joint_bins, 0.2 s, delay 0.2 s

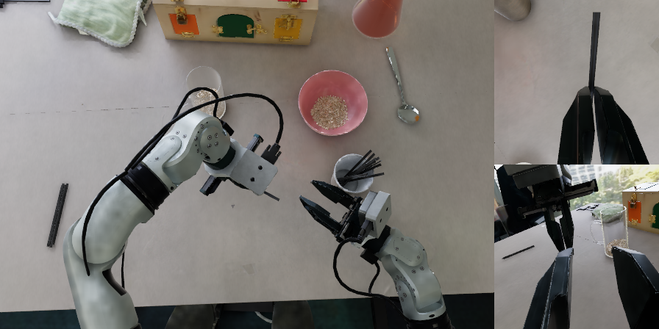R joints -7 -47 -2 -25 59 21 34, 277 -89 178, 55 84 3, 82 -52 -24, 27. L joints -104 40 -88 27 -41 7 -78, 296 7 139, -23 -44 -87, -86 52 -3, 3. Camera 158 2 860, 23 2 -97, 4 -100 -1

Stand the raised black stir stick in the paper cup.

129 133 130 127 124 121 130 88 128 132 130 127 121 138 129 0
